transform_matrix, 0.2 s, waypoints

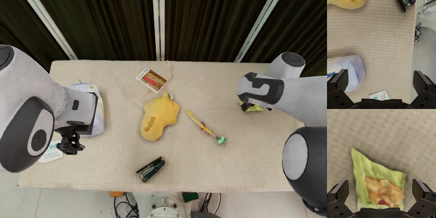R 581 -357 25, -3 -2 -100, -59 81 0, 85. L 328 256 306, -1 -2 -100, -100 -4 1, 85. Camera 192 18 848, 38 3 -93, 8 -100 0
right matrix: -0.811 -0.585 -0.026 0.581 -0.585 0.811 -0.024 -0.357 0.035 -0.004 -0.999 0.025; gripper: 0.085
left matrix: 0.041 -0.999 -0.014 0.328 -0.999 -0.041 -0.025 0.256 0.024 0.015 -1.000 0.306; gripper: 0.085

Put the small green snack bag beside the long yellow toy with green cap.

right matrix: -0.796 -0.605 -0.006 0.582 -0.605 0.796 -0.007 -0.355 0.009 -0.002 -1.000 0.013
